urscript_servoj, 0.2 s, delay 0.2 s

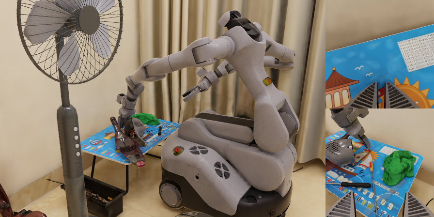R joints -104 -54 35 -138 48 -37 17, 418 -230 197, 63 47 -61, 60 -80 0, 80. L joints -18 12 94 -44 -108 35 29, 699 66 29, 45 -7 -89, -16 -99 0, 11. Camera -689 1515 875, 56 -76 -34, -81 -59 0
servoj([-1.8097, -0.9486, 0.6143, -2.4149, 0.8443, -0.6446, 0.3028]) # right
rq_move(85) # right
servoj([-0.3133, 0.2139, 1.6397, -0.7751, -1.8900, 0.6185, 0.5090]) # left
rq_move(232) # left

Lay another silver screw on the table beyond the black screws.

rq_move(84) # right
servoj([-0.3173, 0.2187, 1.6479, -0.7638, -1.8817, 0.6319, 0.4845]) # left
rq_move(230) # left
